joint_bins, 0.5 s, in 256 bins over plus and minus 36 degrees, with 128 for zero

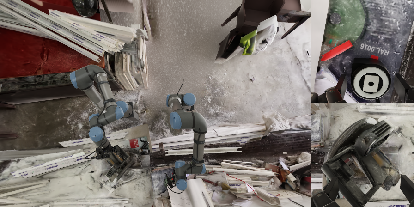R joints -71 -53 -111 -76 82 14, 376 -364 443, 51 1 -86, 2 -100 0, 88. L joints -96 -120 -88 -62 90 68, 643 116 98, 0 0 -100, -96 -27 0, 70. Camera 262 -31 1638, -18 2 -98, 11 99 0

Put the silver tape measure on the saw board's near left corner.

128 128 128 128 128 128 255 128 128 128 129 128 128 51
